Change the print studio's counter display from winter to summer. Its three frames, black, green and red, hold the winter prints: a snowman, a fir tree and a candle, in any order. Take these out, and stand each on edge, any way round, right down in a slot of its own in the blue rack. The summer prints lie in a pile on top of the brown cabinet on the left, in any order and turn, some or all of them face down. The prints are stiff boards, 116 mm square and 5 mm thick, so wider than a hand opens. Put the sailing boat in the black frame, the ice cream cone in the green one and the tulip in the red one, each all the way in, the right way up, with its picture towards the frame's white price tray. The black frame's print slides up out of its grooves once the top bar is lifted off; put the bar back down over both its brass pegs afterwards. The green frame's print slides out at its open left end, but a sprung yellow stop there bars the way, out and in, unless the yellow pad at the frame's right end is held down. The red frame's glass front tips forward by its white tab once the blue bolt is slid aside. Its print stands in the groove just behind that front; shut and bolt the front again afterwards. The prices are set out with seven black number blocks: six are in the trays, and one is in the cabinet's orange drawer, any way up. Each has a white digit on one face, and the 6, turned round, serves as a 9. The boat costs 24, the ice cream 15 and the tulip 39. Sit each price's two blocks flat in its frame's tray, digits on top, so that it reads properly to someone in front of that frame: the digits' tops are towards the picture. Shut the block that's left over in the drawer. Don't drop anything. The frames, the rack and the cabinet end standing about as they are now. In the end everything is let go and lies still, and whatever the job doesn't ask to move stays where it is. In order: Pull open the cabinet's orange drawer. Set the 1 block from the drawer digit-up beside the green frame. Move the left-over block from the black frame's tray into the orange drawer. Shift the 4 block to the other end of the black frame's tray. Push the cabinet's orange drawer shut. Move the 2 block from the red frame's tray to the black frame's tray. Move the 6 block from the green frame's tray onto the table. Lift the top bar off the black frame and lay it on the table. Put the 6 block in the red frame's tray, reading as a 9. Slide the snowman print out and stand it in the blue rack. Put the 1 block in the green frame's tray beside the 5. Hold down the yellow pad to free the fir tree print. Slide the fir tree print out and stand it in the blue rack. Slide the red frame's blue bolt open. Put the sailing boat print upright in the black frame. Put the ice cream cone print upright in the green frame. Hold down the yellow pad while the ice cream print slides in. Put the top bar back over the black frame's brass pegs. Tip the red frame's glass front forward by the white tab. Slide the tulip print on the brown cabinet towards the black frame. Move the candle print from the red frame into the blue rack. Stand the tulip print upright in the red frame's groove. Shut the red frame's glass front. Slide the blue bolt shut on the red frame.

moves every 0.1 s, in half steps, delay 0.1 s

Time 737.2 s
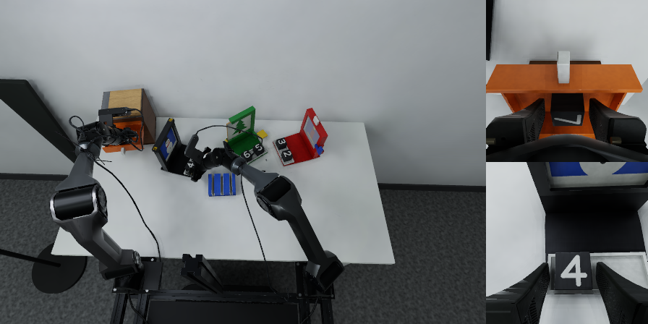C562 R452744375440578516530504595052 L394712390492588548401500484051

hold
R500498500500500500460 L500476498
R500498500500500500460 L500450498
R500498500500500500463 L501430494
R500498500500500500468 L502418490505498503500
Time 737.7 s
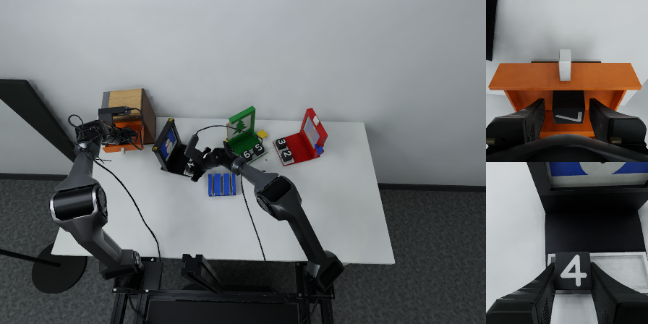C562 R452744375440578516530504595033 L394708390493588546401500484051

R500498500500500500468 L507438465516494514483
R500500500500500500468 L509464440527490520483
R500472500 L513494421544492522491
R502444500 L514510415556494520500
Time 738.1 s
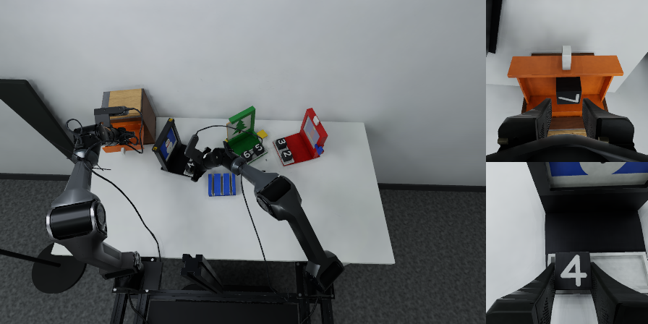C562 R452744375440578516530504595033 L396702382485583554402495481035

R502420500 L511526426563498513500
R503404504 L511534438567502504500
R514426538 L505538463561508499500
R527454571 L500538484552512496500
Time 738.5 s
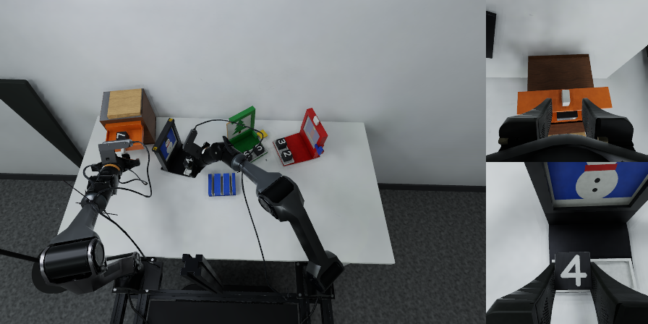C562 R452734376439578516530504595033 L398710367480562575403495478034

R534496582 L496522517538514496500
R540536577 L498516539526512496500
R529560546 L492504566514506496500
R515564518 L488498583508502499500
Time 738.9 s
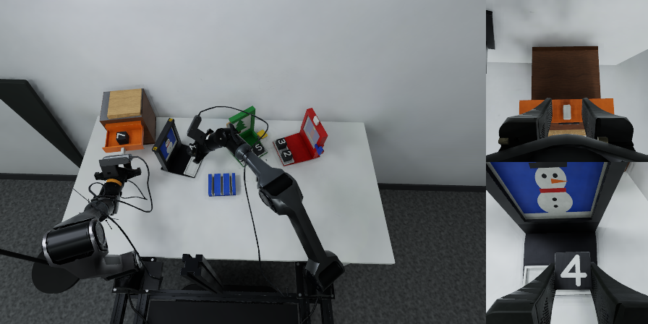C562 R456733389439577517531503595033 L397715368486547587401500484034

R505538503 L484488595
R500514502 L484488599
L484492597
L484490599
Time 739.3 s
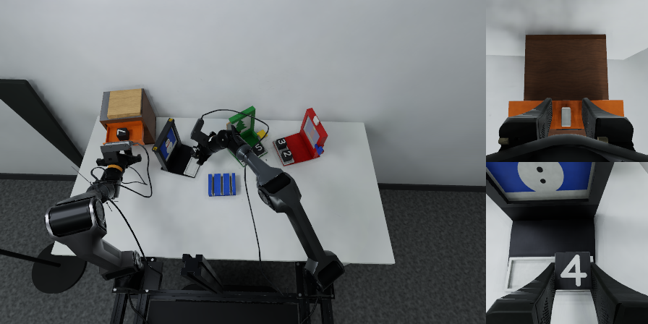C562 R457739390440578515529504596033 L395715384487545588401501485034

L486492585
L489492572
L490492558
L491492550
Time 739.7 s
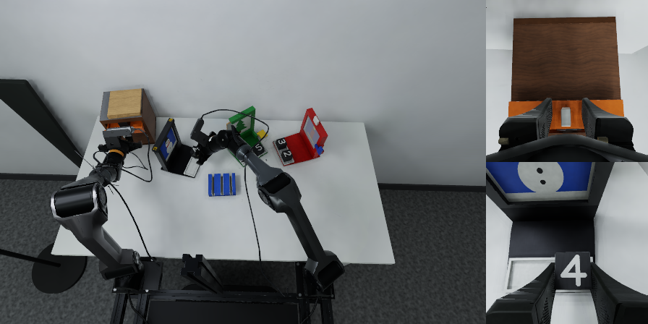C562 R457739390440578515529504596034 L393715395486546588401500485034

L495492531
L495492519
L496492511
L498492510
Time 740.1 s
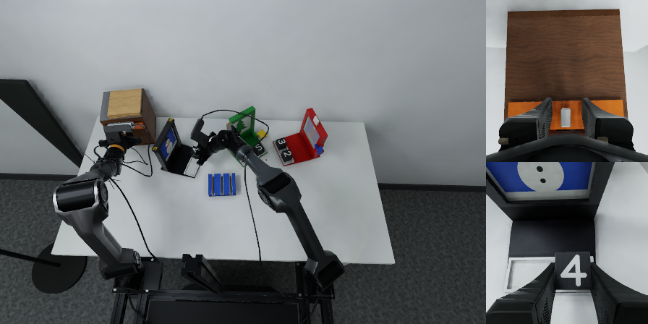C562 R457740390440578515529504595034 L393715399486546588401500485034

L498492510
L498492510
L498492510
L498492510
L499486494
L501478478
L503474467
L504474459
L502484471
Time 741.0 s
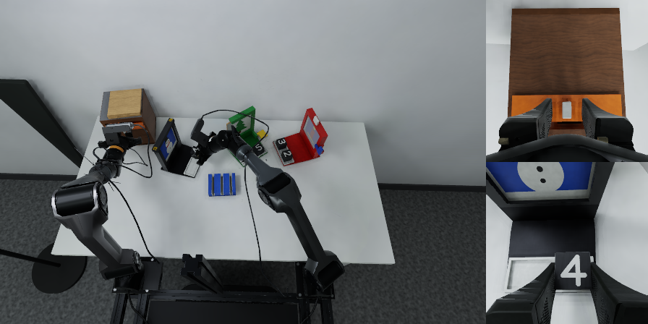C562 R457740390440578515529504595034 L393713396486545588401501484034

L499490482
L497494490
L497496492
L497496494
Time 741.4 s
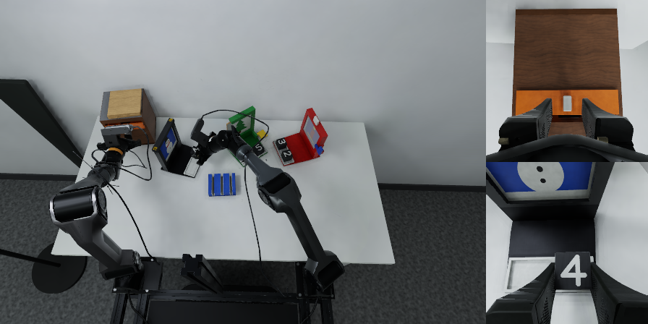C562 R457740390440578515529504595034 L394712394487545588401501484034

L497496494
L497496496
L497498496
L500498498
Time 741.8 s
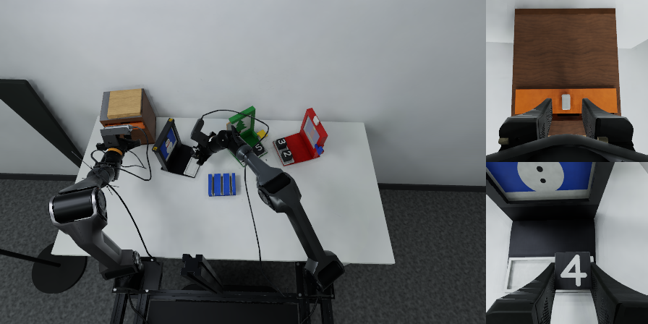C562 R457740390440578515529504595034 L393711394486545588401501484034

hold
hold
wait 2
R493512493
R488524488500498500490
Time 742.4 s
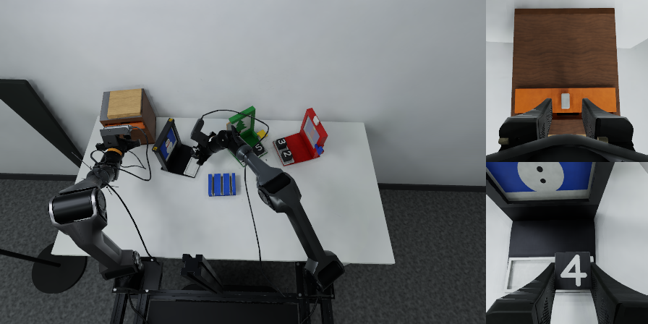C562 R457740390440578515530504595034 L393711393486545588401501484034

R495522497
R503514504500500500490
R505512505
R503512504
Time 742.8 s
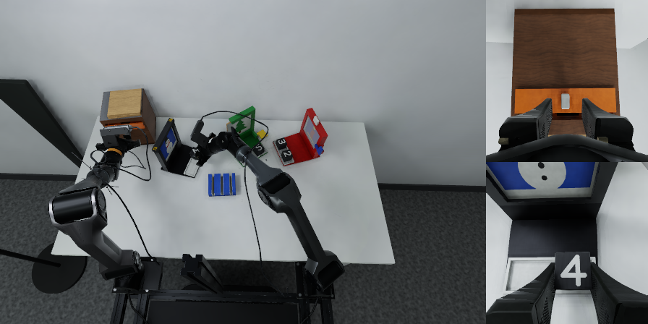C562 R456741389439578516529503596034 L393711393486545588401501484034

R502512502
R502514500
R502514500
R502512500
R502512500
R502510500
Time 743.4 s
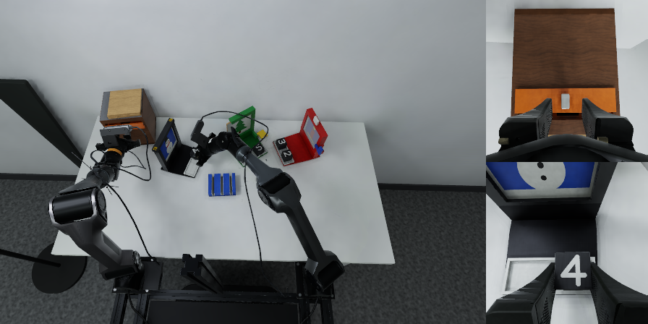C562 R456741390439578516529503596034 L393711393486545588401501484034

R502516500
R500520502
R500516502
R502510500
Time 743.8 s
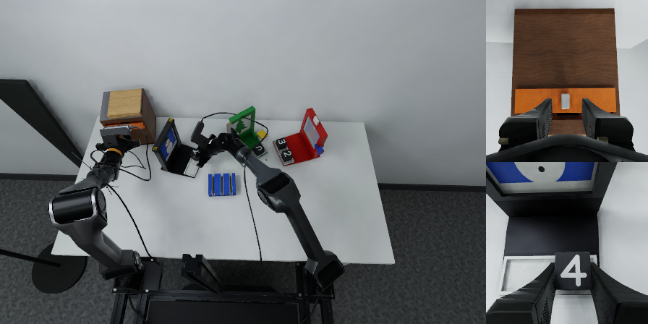C562 R456744390439578515529504596034 L393711393486545588401501484034

hold
hold
hold
hold
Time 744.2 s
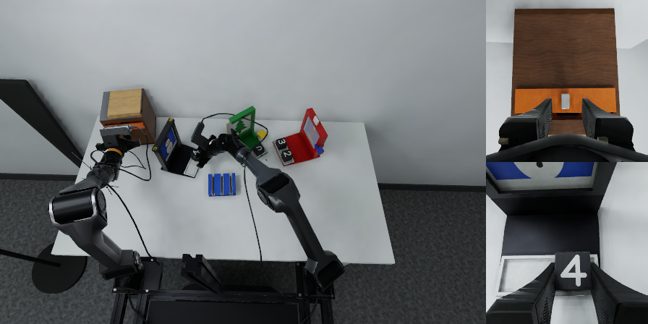C562 R456744390439578516529504595034 L393711393486545588401501484034

R502500500500500500516
R502500500500500500516
R502500500500500498513
R498496502
R498494502
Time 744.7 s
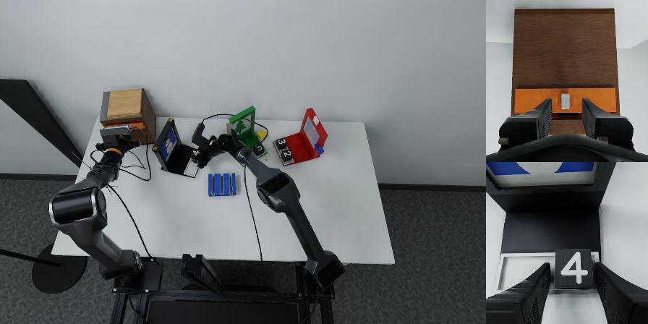C562 R457745389440578515529504595048 L393711393486545588401501484034

R498494500
R498496500
R498474498
R498452498
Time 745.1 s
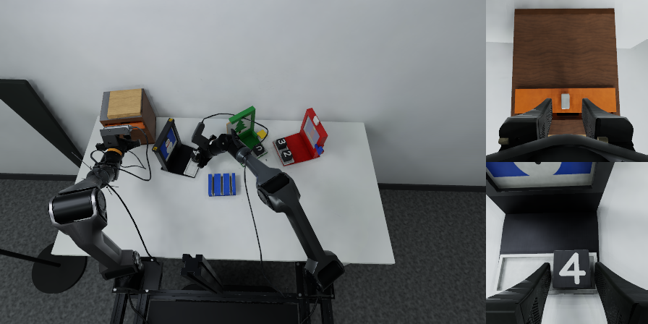C562 R457744390440578516530504595048 L393711393486545588401501484034

R503434493498502500500
R507418493500504498500
R544416483497520490500
R579422474495536481500
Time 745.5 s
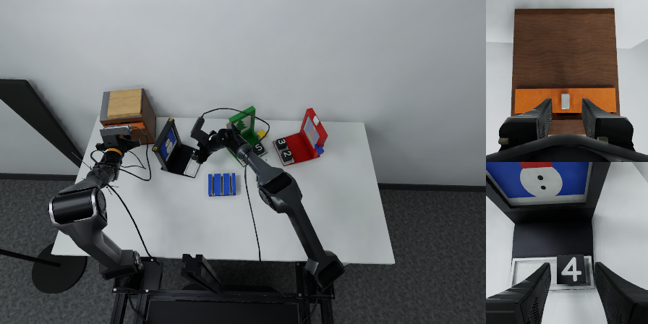C562 R459733390442579517534504594048 L393711393486545588401501484034

R616442475493546481500
R637462482491550483500
R648478492493548491500
R658488505491546495500
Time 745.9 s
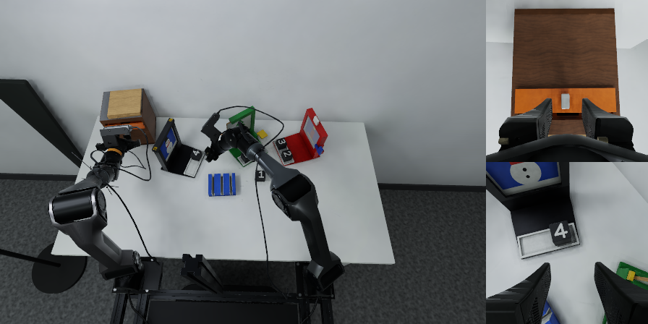C562 R480724384457586526557505582048 L393711393486545588401501484034

R662492512493544497500
R660494513496542499500
R656496513498540498500
R656500513500540500500
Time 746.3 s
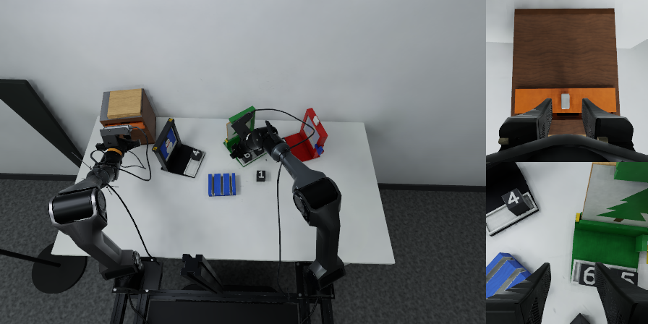C562 R504723386465588531574506567048 L393711393486545588401501484034

R656504513502540500500
R658508513502540500500
R652516514504540499500
R645524513506538497500
